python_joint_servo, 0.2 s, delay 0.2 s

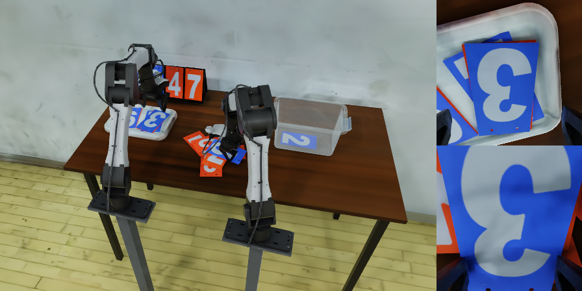R joints 26 112 74 -48 0 -55, 327 -72 21, 6 4 -100, 98 -17 5, 74. L joints 10 134 123 -80 5 21, 446 292 83, 0 -8 -100, -19 -98 8, 96. Camera -619 -273 943, 71 19 -68, 26 -97 0
right.servo_j([0.449, 1.950, 1.285, -0.840, -0.009, -0.958])
right.gripper.move(0.074)
left.servo_j([0.166, 2.332, 2.144, -1.398, 0.080, 0.363])
left.gripper.move(0.096)

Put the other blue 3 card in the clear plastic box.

right.servo_j([0.448, 1.874, 1.278, -0.840, -0.012, -0.959])
right.gripper.move(0.071)
left.gripper.move(0.097)
